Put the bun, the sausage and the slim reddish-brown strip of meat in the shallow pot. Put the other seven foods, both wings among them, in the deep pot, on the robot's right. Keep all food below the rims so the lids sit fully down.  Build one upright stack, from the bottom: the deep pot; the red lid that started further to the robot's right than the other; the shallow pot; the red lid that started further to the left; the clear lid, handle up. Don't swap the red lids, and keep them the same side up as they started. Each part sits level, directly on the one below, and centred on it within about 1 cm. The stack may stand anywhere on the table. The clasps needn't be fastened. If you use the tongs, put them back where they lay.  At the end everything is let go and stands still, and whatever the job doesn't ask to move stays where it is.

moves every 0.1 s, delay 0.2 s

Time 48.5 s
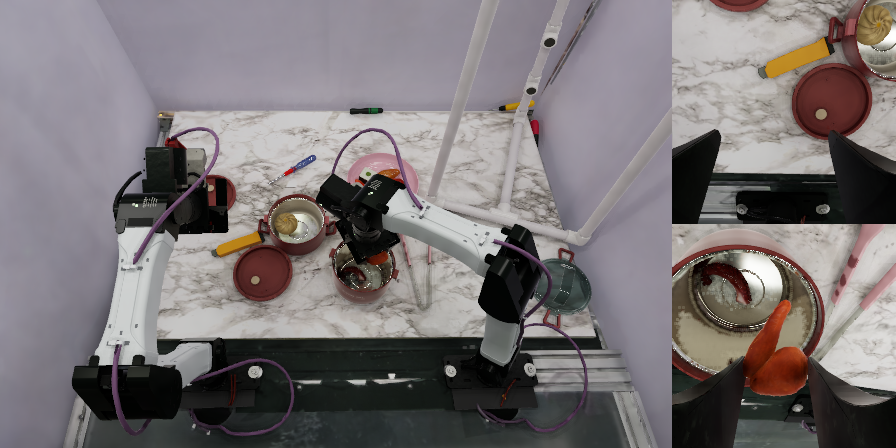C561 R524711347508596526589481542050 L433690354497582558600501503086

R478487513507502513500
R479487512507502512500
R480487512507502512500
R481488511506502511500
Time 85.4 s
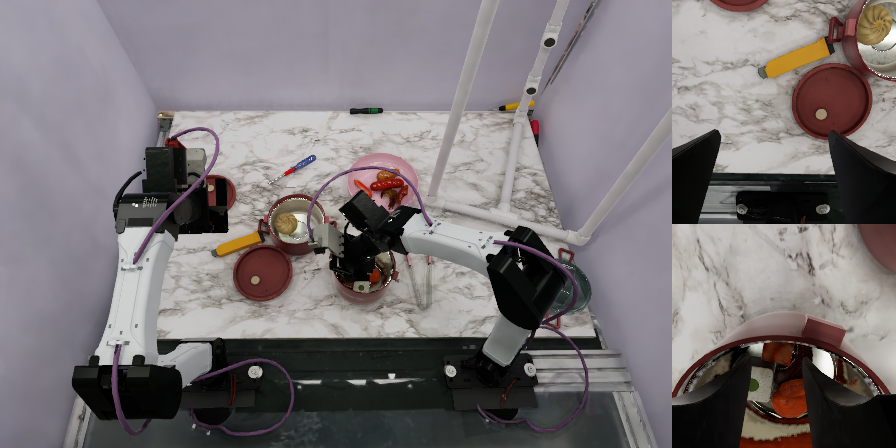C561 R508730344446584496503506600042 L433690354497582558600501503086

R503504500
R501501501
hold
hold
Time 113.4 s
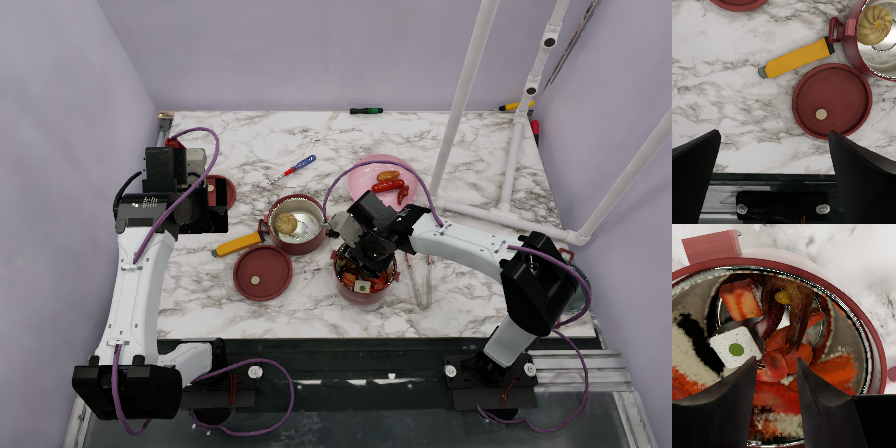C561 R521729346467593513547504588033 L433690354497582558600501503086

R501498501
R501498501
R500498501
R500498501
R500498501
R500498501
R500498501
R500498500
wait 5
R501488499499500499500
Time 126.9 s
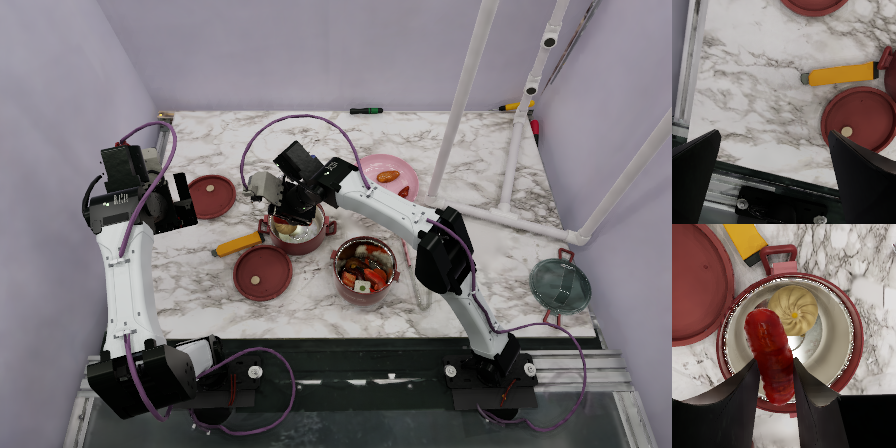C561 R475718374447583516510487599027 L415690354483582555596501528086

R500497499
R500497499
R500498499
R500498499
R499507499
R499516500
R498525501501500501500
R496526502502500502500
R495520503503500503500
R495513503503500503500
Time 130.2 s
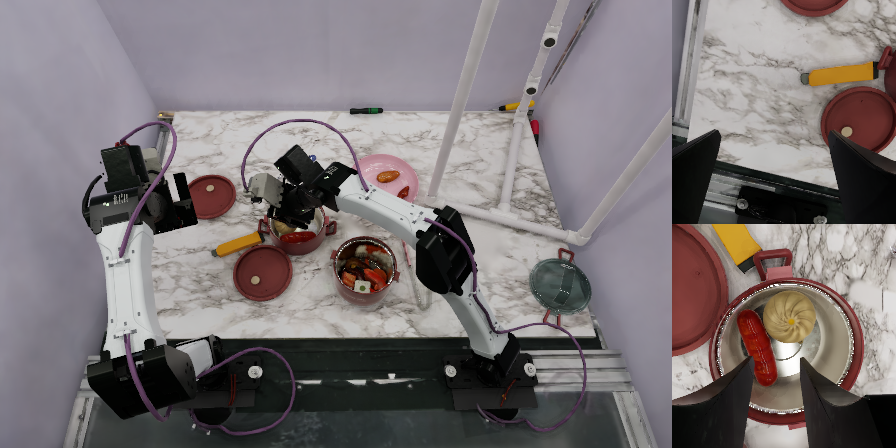C561 R474718376446582520513485598038 L415690354483582555596501528086

R563497535501547487500
R565500535502549489504
R565498533504549490500
R565497532505548491500
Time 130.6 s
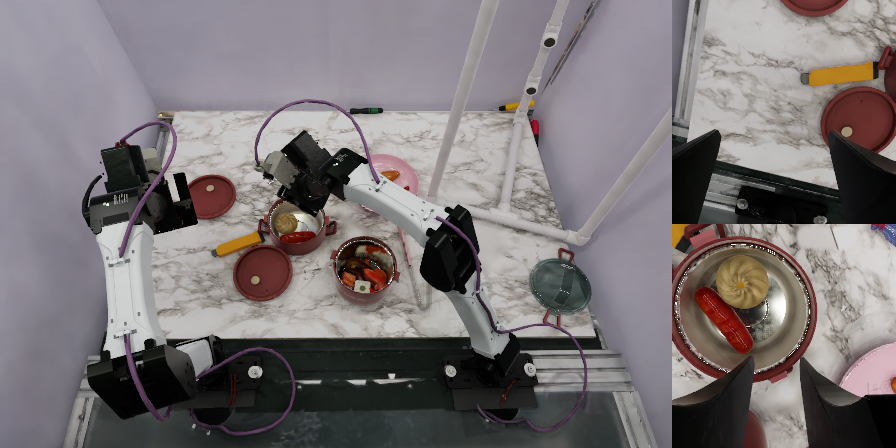C561 R486714383463585536544482588038 L415690354483582555596501528086

R566498530506548491500
R568500529506548490500
R569501529507548490500
R571507528507548490500
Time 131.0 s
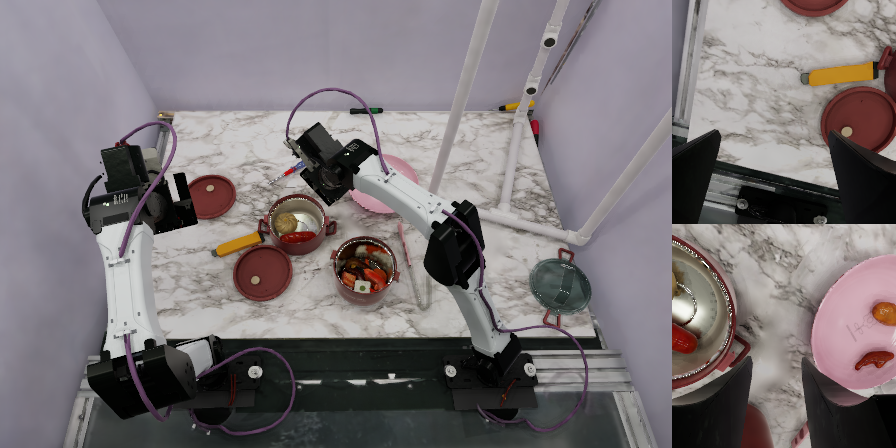C561 R503714392487586549576476561041 L415690354483582555596501528086

R574518527506547488500
R575530525504545486500
R574535525503543486500
R565537523503536487500
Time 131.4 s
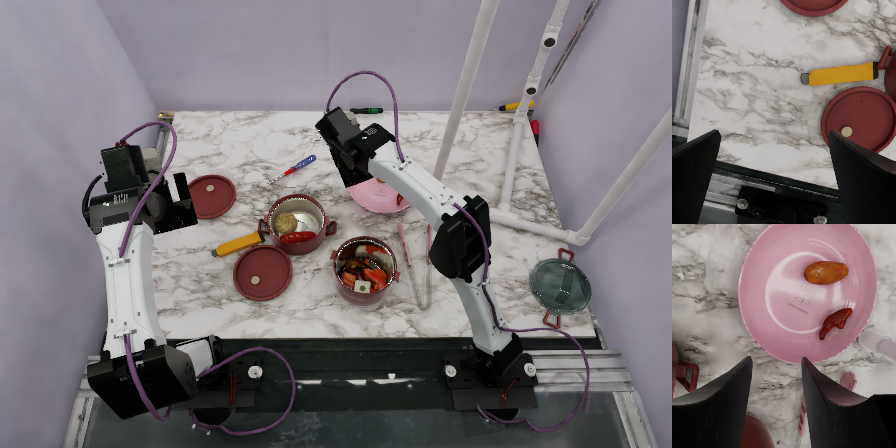C561 R518710400509582556592472526041 L415690354483582555596501528086

R558536520503530488500
R543536512500519489500
R531537504498511489500
R521533500496506490500
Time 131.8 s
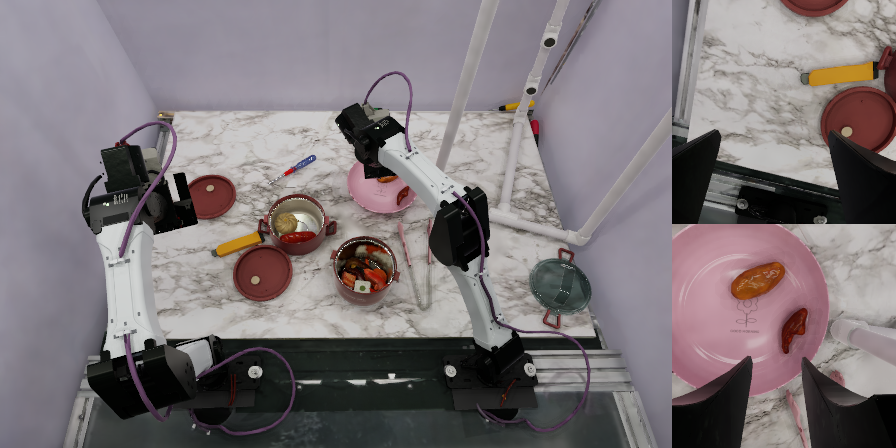C561 R537717408534579551594467489041 L415690354483582555596501528086

R515529498496504490500
R511519502498503492500
R511518502499503492500
R511518502498503492500
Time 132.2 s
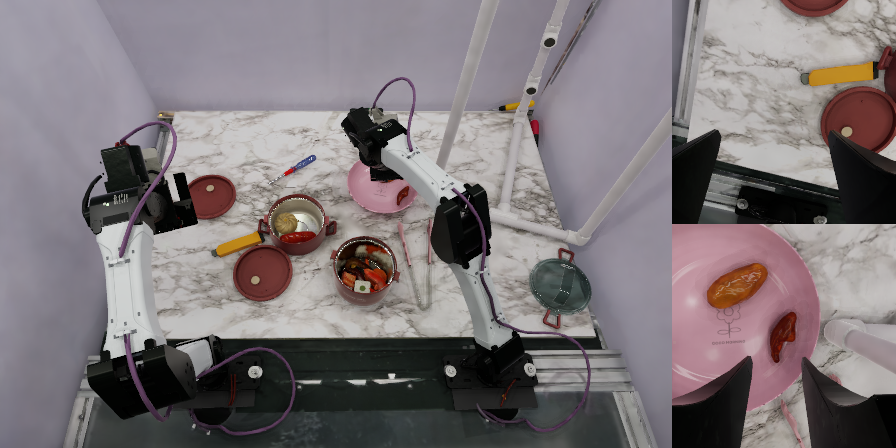C561 R541722408538579548592465485041 L415690354483582555596501528086

R511518501498503492500
R511517500498502492500
R509511500498502494500
R507502500500501496500
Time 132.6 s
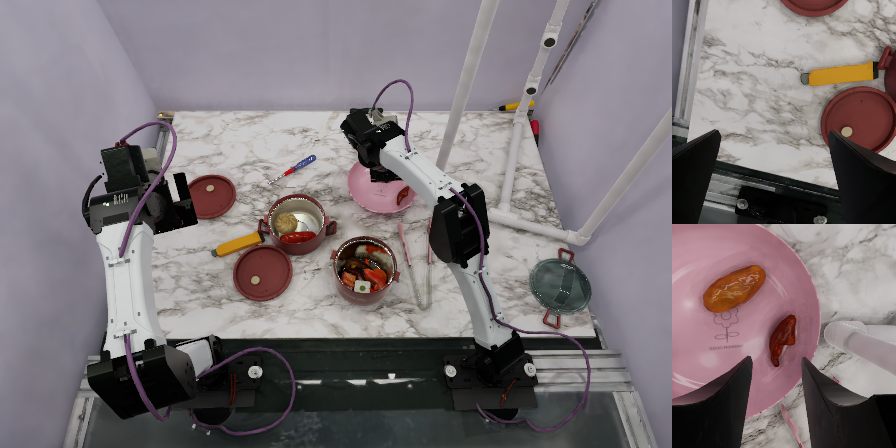C561 R542724409541578547591462483041 L415690354483582555596501528086

R504498499
R502497499
R501498498
R500498498
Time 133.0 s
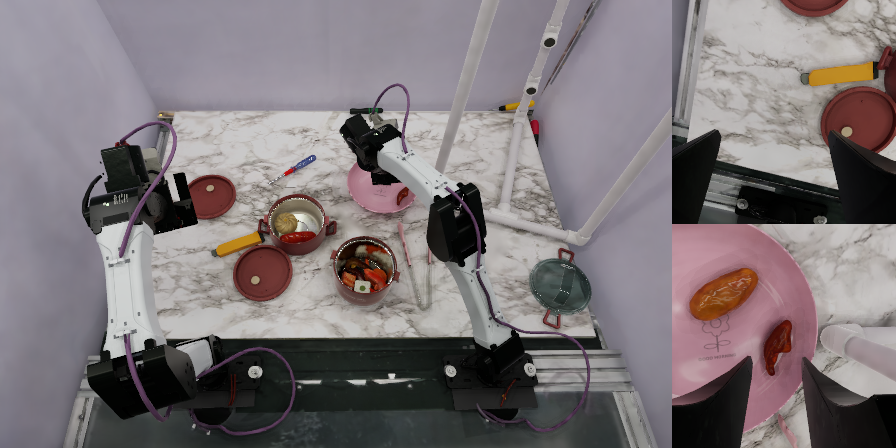C561 R544726409545576547589458482041 L415690354483582555596501528086

R500499498
R500499498
R500499498
R500499498
R500499498
R499498499
R499497499
R499497500
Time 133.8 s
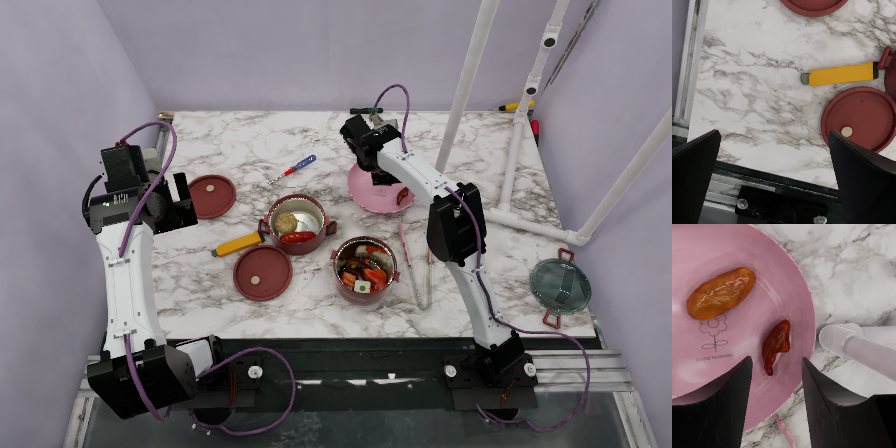C561 R544727409546576546589457482041 L415690354483582555596501528086

R498497500
R498497500
R503504502501502501500
R508511504501504501500
R510518505502505501494
R511521508503506502494
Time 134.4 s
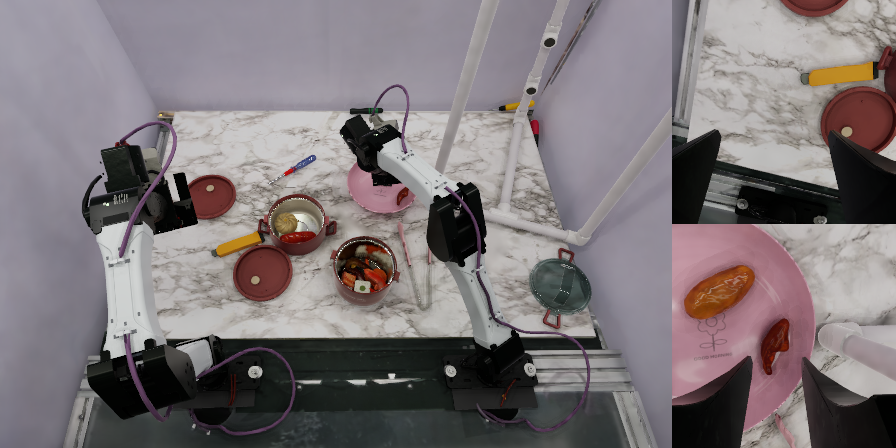C561 R544727408546576546588456483041 L415690354483582555596501528086

R508520511504504503495
R504517513505502504500
R501515510504501503500
R500512507503500502500
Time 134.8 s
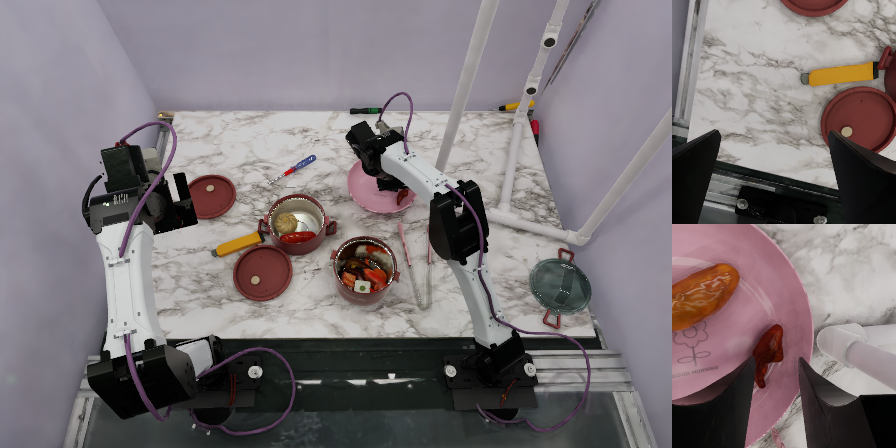C561 R549733408549576542587455480036 L415690354483582555596501528086

R498506507503500502500
R498503506503500502500
R498501506503500502500
R498501505
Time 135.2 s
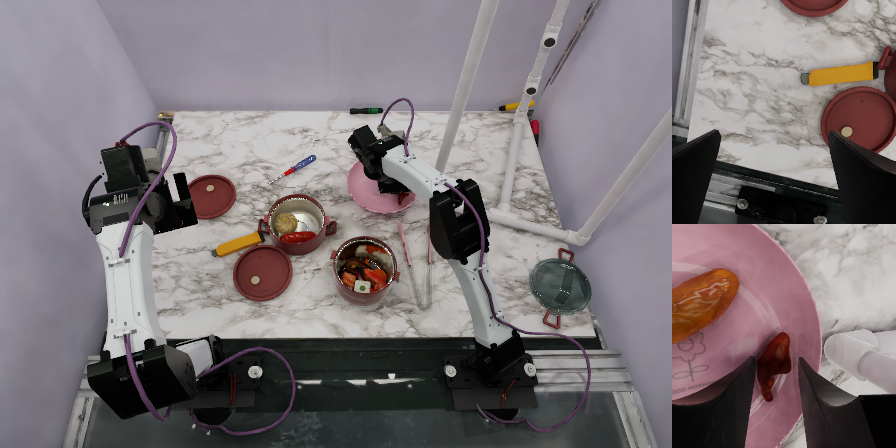C561 R549737408549576542587456479035 L415690354483582555596501528086

R498500505
R498499505
R498499505
R499499504
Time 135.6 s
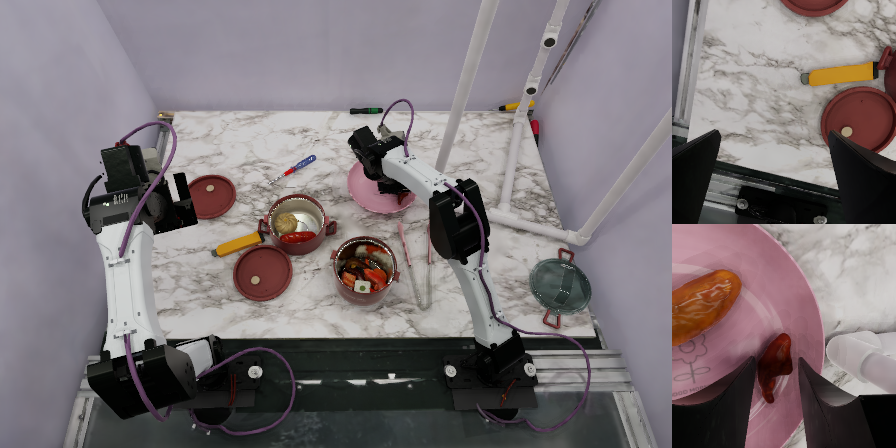C561 R549737409549576543587456479035 L415690354483582555596501528086

R500499502
hold
hold
R499498499
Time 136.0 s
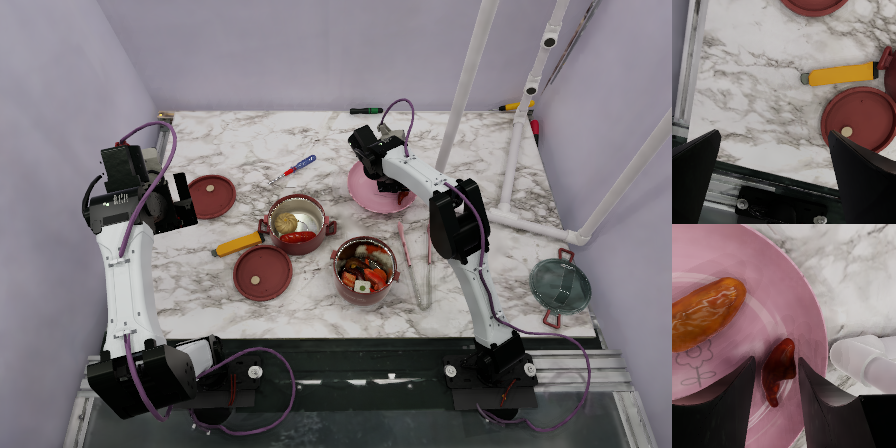C561 R549738410548576544588458477035 L415690354483582555596501528086

R499498500
R499498500
R499498500
R499498500
R499498500
R499498500
R499498500500499500494
R499498500500499500494
R500498500500500500488
R499499500500500500488
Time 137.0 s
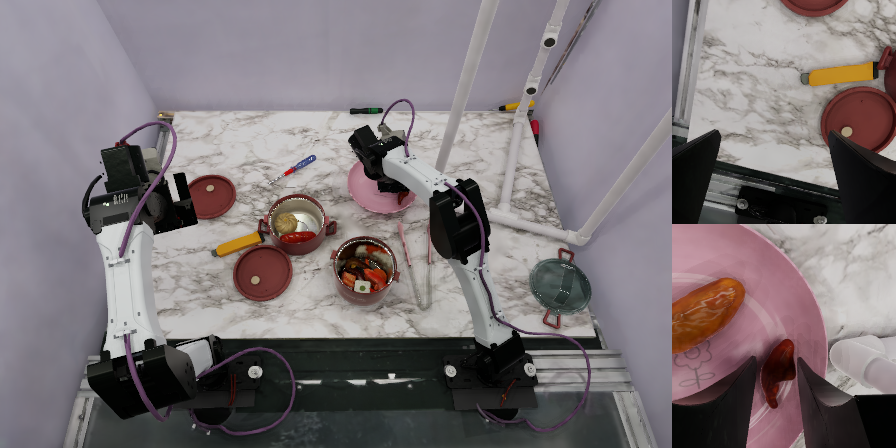C561 R549738410548576544588458477034 L415690354483582555596501528086

R499499500499500500488
R500499500499500500488
R499499500500500500494
R500501499499500500494
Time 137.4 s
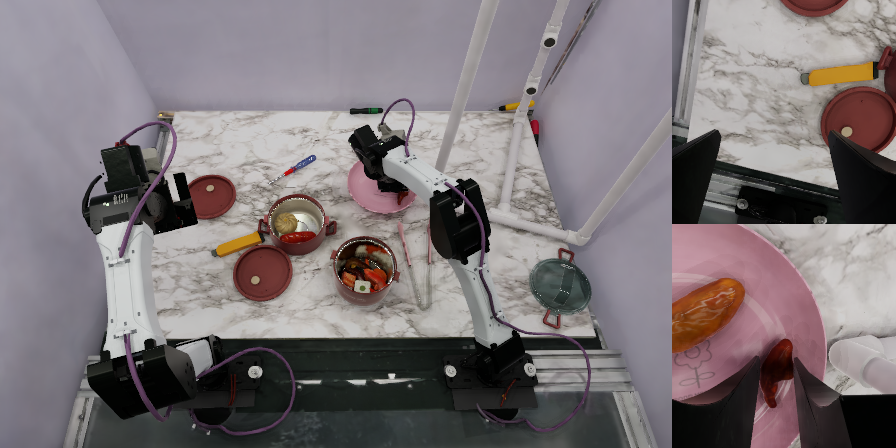C561 R549737410548576544588458478028 L415690354483582555596501528086

R500502499499500500494
R500502499499500500504
R500502499
hold
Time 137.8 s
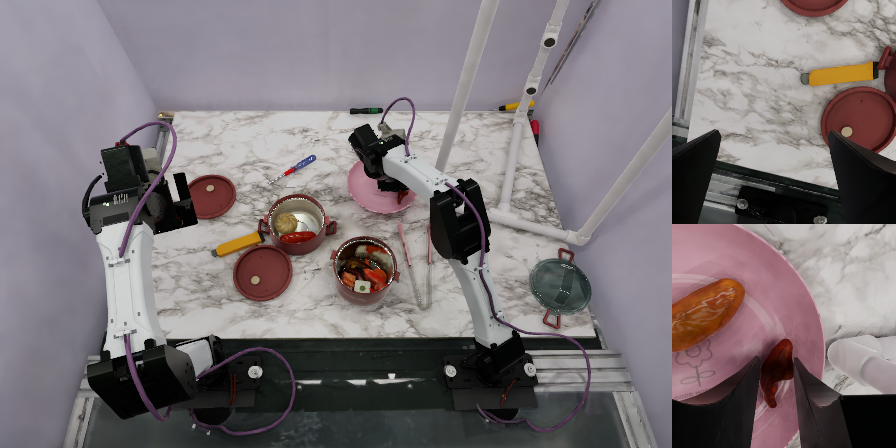C561 R549737410548576544588458478028 L415690354483582555596501528086

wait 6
R499492501502500501500
R498482502504499502500
R495466502506499504500
R493450502508498505500
R481446499505492506500
R471449496502486506500
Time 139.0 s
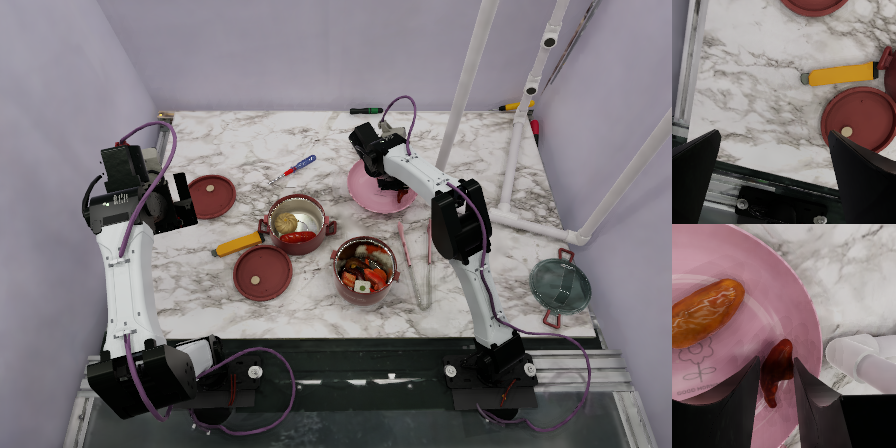C561 R549734410546576546589460477028 L415690354483582555596501528086

R449459488499476507500
R432471479496467507500
R420478471495461508500
R416480470496458509500
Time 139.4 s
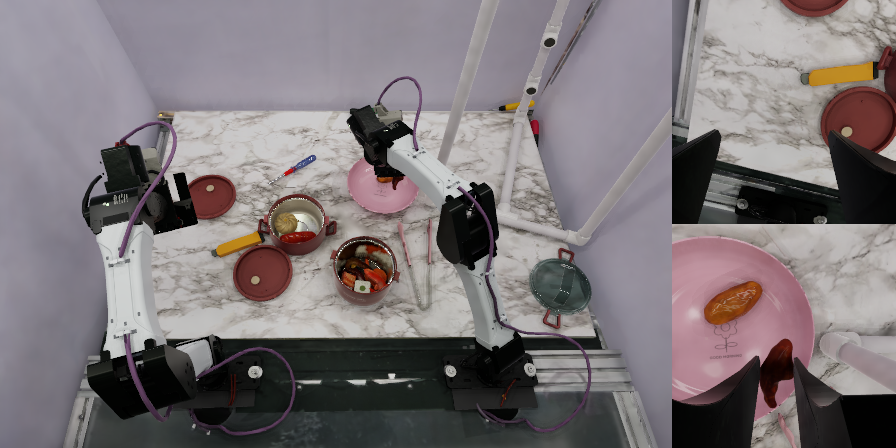C561 R543721411538576553593466483028 L415690354483582555596501528086

R417481470498457510500
R419483471499457511500
R421488469499457511500
R421491469499457511500
